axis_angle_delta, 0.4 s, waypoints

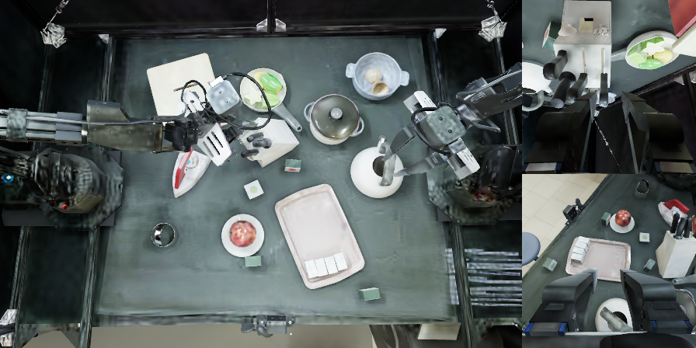R -24 -201 284, -35 63 -69, 87 49 0, 25. L 96 82 175, 37 -57 -73, 84 54 1, 24. Camera -196 25 925, 24 1 -97, -1 -100 -1

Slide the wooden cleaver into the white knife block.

right rotation: 0.81 0.13 -0.57 0.1; gripper: 2.6
left position: -2.8 3.6 2.7; rotation: -0.11 -0.03 -0.99 1.0; gripper: 2.4
